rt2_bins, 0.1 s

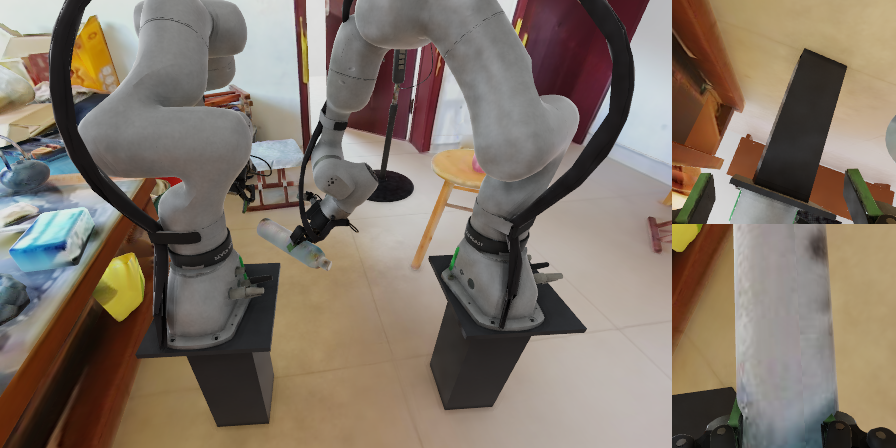R 282 143 208, 1 67 -75, 62 -58 -52, 48. L 395 361 285, -80 8 -59, 17 -92 -36, 91. Camera -524 66 847, 82 -5 -57, -6 -100 0

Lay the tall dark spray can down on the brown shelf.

0 128 128 128 128 128 128 232 130 117 131 129 121 141 0
